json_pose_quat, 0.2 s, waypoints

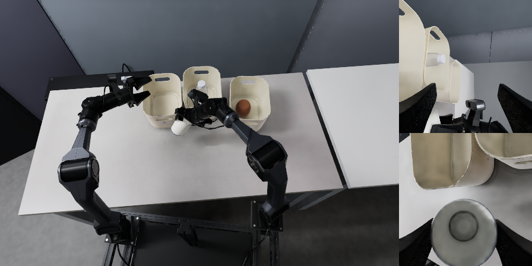R 382 2 186, 29 54 -79, -6 -81 -58, 72. L 476 141 305, 52 -83 -20, -1 -24 97, 82. Camera -144 -29 1062, 46 -2 -89, -9 -100 -2
{"right": {"position": [0.382, 0.002, 0.186], "rotation": [0.299, -0.943, 0.072, -0.129], "gripper": 0.072}, "left": {"position": [0.476, 0.141, 0.305], "rotation": [0.594, 0.758, 0.160, 0.217], "gripper": 0.082}}

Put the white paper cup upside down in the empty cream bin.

{"right": {"position": [0.408, 0.001, 0.213], "rotation": [0.390, -0.899, 0.192, -0.054], "gripper": 0.071}, "left": {"rotation": [0.593, 0.758, 0.160, 0.217], "gripper": 0.081}}
